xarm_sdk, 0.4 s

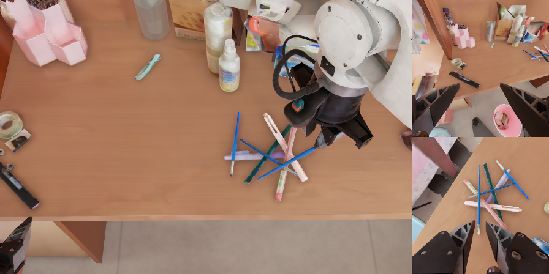R 500 -141 56, -5 8 -100, 82 57 0, 19. L 352 307 99, 78 -21 -59, -26 -97 -1, 80. Camera 153 1 703, 47 4 -88, 1 -100 -4
right.set_servo_cartesian([500.4, -141.5, 55.8, 179.9, -5.6, 124.5])
right.set_gripper_position(207)
left.set_servo_cartesian([352.1, 307.3, 99.3, -179.5, -53.7, -15.5])
left.set_gripper_position(850)

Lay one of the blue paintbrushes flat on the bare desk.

right.set_servo_cartesian([495.2, -138.8, 20.8, 180.0, -13.5, 124.4])
right.set_gripper_position(202)
